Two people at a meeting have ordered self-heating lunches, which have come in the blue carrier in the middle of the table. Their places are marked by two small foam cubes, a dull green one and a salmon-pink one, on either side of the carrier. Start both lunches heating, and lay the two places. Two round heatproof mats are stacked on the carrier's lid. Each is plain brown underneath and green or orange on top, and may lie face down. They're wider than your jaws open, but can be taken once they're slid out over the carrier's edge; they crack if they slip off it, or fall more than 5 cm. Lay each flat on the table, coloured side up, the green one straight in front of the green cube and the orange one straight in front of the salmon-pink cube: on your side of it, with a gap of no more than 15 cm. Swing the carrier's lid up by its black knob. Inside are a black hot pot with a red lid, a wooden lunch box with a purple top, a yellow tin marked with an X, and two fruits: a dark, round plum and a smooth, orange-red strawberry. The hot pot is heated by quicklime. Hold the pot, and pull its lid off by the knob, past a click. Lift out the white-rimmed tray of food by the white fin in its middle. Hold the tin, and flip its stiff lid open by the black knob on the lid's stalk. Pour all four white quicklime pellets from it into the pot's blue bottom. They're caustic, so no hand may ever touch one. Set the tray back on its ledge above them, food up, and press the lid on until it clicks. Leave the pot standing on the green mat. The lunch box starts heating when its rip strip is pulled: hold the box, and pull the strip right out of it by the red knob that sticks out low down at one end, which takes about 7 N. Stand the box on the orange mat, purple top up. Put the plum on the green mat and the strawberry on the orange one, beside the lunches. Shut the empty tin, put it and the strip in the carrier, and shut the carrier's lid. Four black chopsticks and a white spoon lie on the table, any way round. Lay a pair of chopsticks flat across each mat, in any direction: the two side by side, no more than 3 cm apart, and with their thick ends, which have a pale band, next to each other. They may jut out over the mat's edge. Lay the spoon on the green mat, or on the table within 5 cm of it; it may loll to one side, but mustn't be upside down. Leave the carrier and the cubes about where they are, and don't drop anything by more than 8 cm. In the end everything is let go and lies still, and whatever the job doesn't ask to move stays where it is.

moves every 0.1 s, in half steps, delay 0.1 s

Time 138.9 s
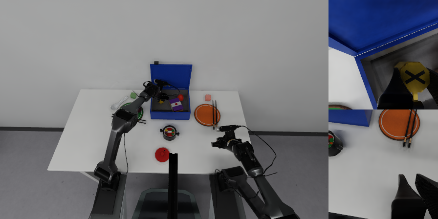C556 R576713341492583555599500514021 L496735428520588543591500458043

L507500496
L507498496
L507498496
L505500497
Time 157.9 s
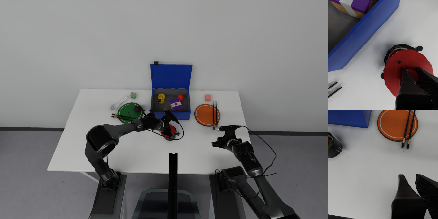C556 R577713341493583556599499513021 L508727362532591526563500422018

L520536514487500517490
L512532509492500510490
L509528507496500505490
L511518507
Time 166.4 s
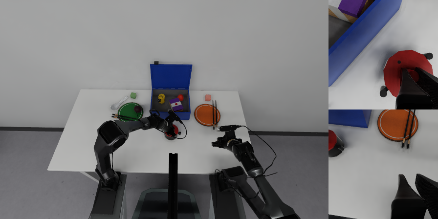C556 R577713341493583556599499513022 L513735366537589526561498421018

L489514490495500507490
L490504492497500506490
L491496493499500505490
L495488496502498503490
L494476494
L493466495503498501490
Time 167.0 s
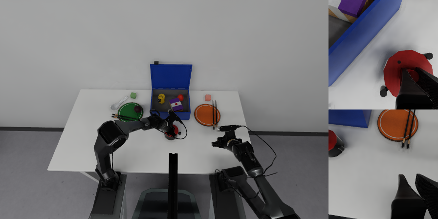C556 R577713341493583556599499513022 L513735366536589527561500421018

L488452491
L488438491
L495442496
L506444506508500493490
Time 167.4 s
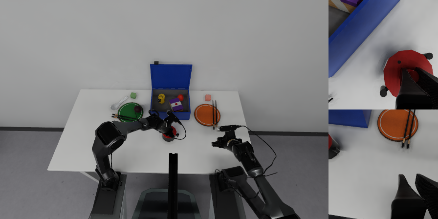C556 R577713341493583556599499513022 L509733363531592524562499421018

L513452511509500492490
L513454511511500491490
L514454513510502489490
L516454511510502489490
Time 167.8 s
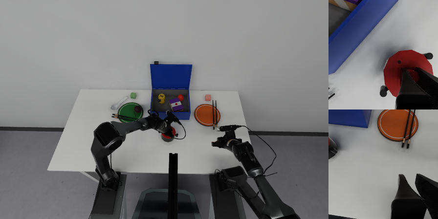C556 R577713341493583556599499513022 L509732363531592524562500422018

L514462513509502492490
L512472509506500494490
L507484505
L504494502
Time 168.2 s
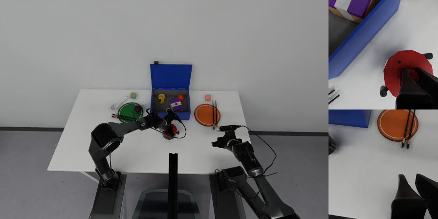C556 R577713341493583556599499513022 L510727364534590527562500421018

hold
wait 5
L501466502502500499490
L502430503
L480410517502494496490
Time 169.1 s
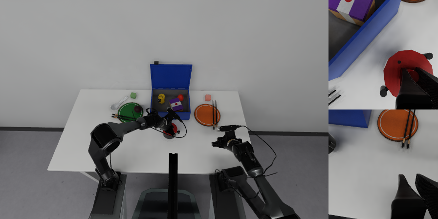C556 R577713341493583556599499513022 L511723365535590528562500421018

L456404528502486496490
L423428547500476500490
L400448563498468501490
L385470569498464501490
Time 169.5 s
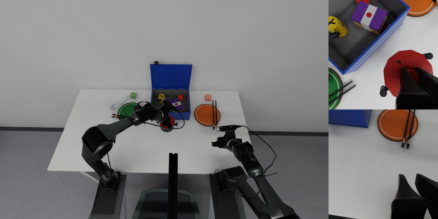C556 R577713341493583556599499513022 L502710371533589532569501428018

L379482571500462500490
L379490571500462500490
L378498569498460501490
L378504569498460501490
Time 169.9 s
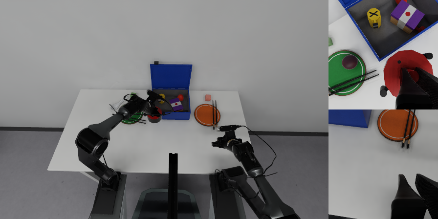C556 R577713341493583556599499513022 L483707383524589539584501445018

L378504569497462499490
L381502574499462498490
L382504576499464498490
L386516574499466498490
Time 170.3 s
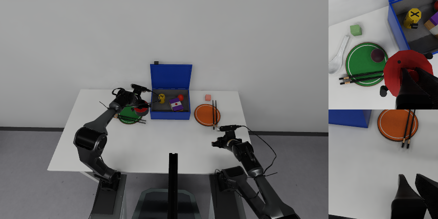C556 R577713341493583556599499513022 L463707395515589544594501466018

L385524572497466499490
L392550565497470499490
L400568563500472500490
L418588555502478499490
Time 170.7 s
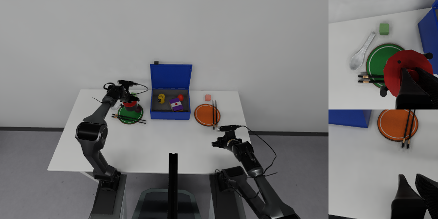C556 R577713341493583556599499513022 L445713406506589544599501483018

L433596548503482498490
L459590529502490499490
L479582515
L492566502
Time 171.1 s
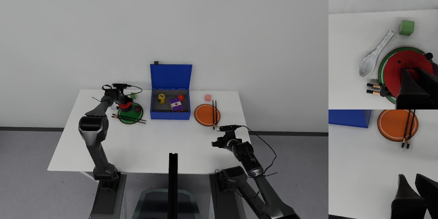C556 R577713341493583556599499513022 L437727411503589545600501491018

L496556498499500498490
L498536497
L496522498
L496512498
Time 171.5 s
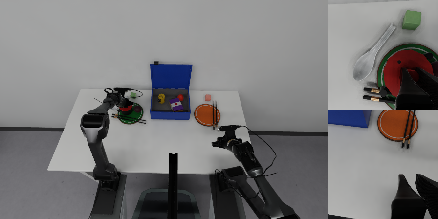C556 R577713341493583556599499513022 L437733411504590544600501491018

L496508500
L496508498
L496508498
L496508498
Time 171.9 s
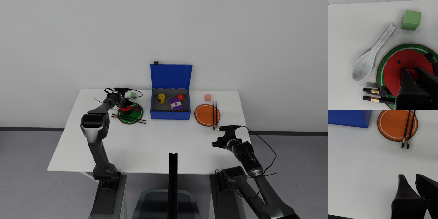C556 R577713341493583556599499513022 L437733411504589545600501490018

L496508498
L498508497
L498506497
L498506497
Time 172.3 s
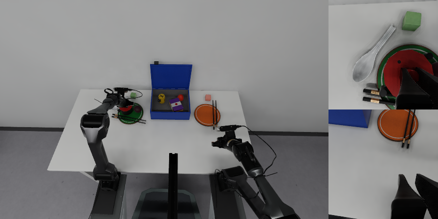C556 R577713341493583556599499513022 L437733411504589546600500491018

L498506497
L498506497
L498506497
L498506497
L498504497
L498504497
L498504497
L499504498
L499504498
L499504498
L499504498
L499504498
R500500500500500500540 L499504498498498501519
R500500500500500500540 L499504498498498501519
R500500500500500500540 L501502497497500499515
R500500500500500500524 L505500497
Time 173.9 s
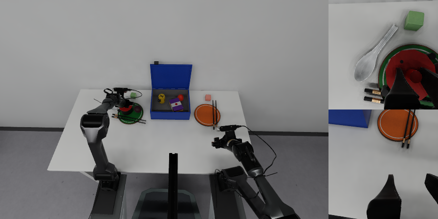C556 R577713341493583556599499513067 L436733411503589545600500492035

R500500500500500500511 L506500499
L506500499
L503500498
hold
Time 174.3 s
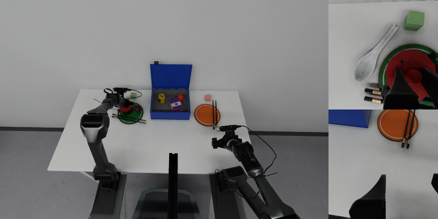C556 R577713341493583556599499513078 L436733411503589545600501491035

hold
R491500512493494500500 L503468489
R481502523485490497500 L502438480
R458504550472484496500 L499418452
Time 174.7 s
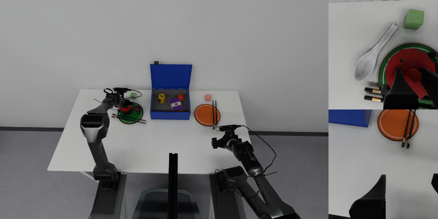C556 R576714342493585553599499516078 L436733409504591541600500491035

R439506570465482495500 L498402437507498500500
R420510593464480493500 L495418404512496500500
R410514604465482492500 L492440375512494500500
R400516614473486493500 L491454362516492500500
